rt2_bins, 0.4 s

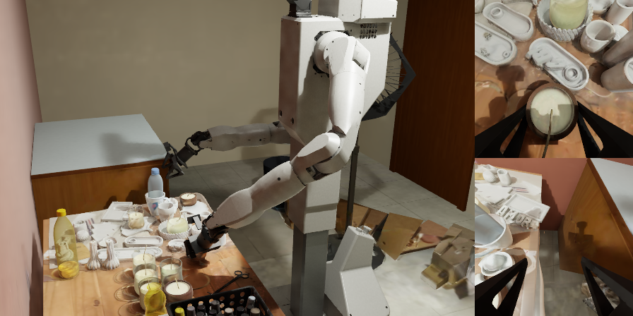R 584 -303 131, 75 -9 -65, 1 -99 15, 89. L 578 256 32, 18 -61 -77, -96 -29 1, 71. Base. Camera 915 1785 958, -29 -89 -34, -95 30 0

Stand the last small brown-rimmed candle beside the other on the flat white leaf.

0 128 128 128 128 128 128 3 125 127 168 130 129 130 171 128 128 128
